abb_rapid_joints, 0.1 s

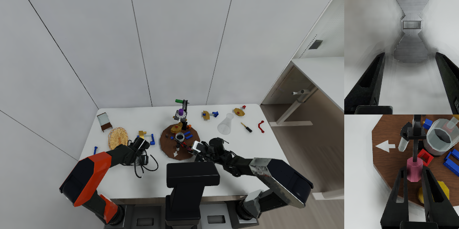R joints 41 89 -31 -30 11 -23, 259 -68 98, 50 71 -49, 86 -45 23, 16. L joints -34 95 -51 32 10 -33, 235 211 13, 25 0 -97, 0 -100 0, 57. Camera -75 21 831, 62 0 -79, -3 -100 -2
T_ROB_R: MoveAbsJ [41.3,89.2,-31.2,-29.5,11.4,-23.4], vmax, fine, tool0;
T_ROB_R: g_MoveTo 15.7;
T_ROB_L: MoveAbsJ [-33.8,95.2,-50.7,31.6,9.7,-32.8], vmax, fine, tool0;
T_ROB_L: g_MoveTo 57.0;

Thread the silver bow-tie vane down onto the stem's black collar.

T_ROB_R: g_MoveTo 0.0;
T_ROB_L: MoveAbsJ [-33.8,95.3,-50.7,31.6,9.8,-32.7], vmax, fine, tool0;
T_ROB_L: g_MoveTo 16.7;
